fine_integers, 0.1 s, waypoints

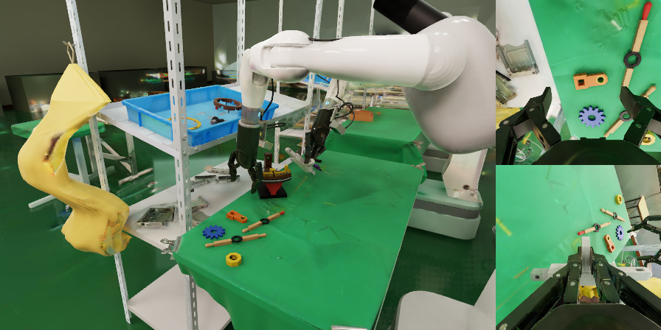R 335 -38 164, 1 76 -65, 45 58 68, 10. L 487 192 114, 14 -5 -99, -96 23 -14, 94. Camera 2 988 551, 47 -81 -35, -86 -51 0
33527,-3814,16402,-6268,-26198,-12104,1001,48682,19245,11368,-18970,23996,-1912,9377

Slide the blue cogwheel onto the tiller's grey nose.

33690,-1165,16994,-7385,-24856,-13445,0,48957,21937,10717,-17327,24957,-1375,9517
